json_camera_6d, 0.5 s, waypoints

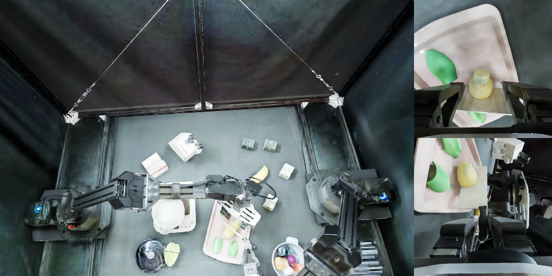R 139 357 862, -10 -78 61, -22 -58 -78, 14. L 103 304 925, 6 66 75, 77 45 -45, 52. Camera 1009, -2 -42 -91
{"right": {"position": [0.139, 0.357, 0.862], "rotation": [-0.970, 0.213, 0.113, -0.219, -0.583, -0.782], "gripper": 0.014}, "left": {"position": [0.103, 0.304, 0.925], "rotation": [0.633, -0.606, 0.481, 0.772, 0.448, -0.452], "gripper": 0.052}}

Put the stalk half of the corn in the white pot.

{"right": {"position": [0.139, 0.357, 0.862], "rotation": [-0.971, 0.213, 0.113, -0.219, -0.583, -0.782], "gripper": 0.000}, "left": {"position": [0.099, 0.318, 0.937], "rotation": [0.643, -0.590, 0.489, 0.766, 0.467, -0.442], "gripper": 0.053}}
